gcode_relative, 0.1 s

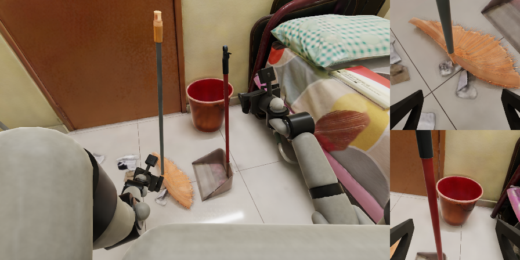R 641 -138 651, 92 30 -26, 33 -94 11, 89. L 518 258 258, 59 -18 -79, -35 -93 -6, 84. Base. Camera 64 56 1062, 69 1 -73, 1 -100 0

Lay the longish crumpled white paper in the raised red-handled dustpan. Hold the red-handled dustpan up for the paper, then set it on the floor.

T1 G91 G1 X0.7 Y1.5 Z-2.5 A0.1 B-0.2 C0.3 S89.2
T2 G91 G1 X-0.8 Y0.0 Z-6.6 A0.1 B0.2 C-0.4 S84.0
